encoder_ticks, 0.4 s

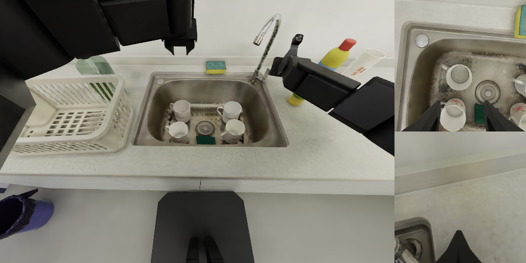R joints -55 40 64 -77 -67 -49 29, 751 -356 64, 80 -26 -55, -29 -96 2, 0. L joints 87 -16 -89 83 78 72 -74, 686 77 176, 41 9 -91, 8 -99 -6, 43. Torso joints 78. Base. Camera 220 24 413, 51 -1 -86, -2 -100 0
1421,2501,2773,1171,1288,1491,2377,0,3043,1868,1031,2997,2935,2868,1203,43,78,0,0,2048

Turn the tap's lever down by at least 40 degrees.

1424,2503,2773,1158,1286,1551,2373,0,3114,1809,1028,3041,3017,2812,1218,44,78,0,0,2048
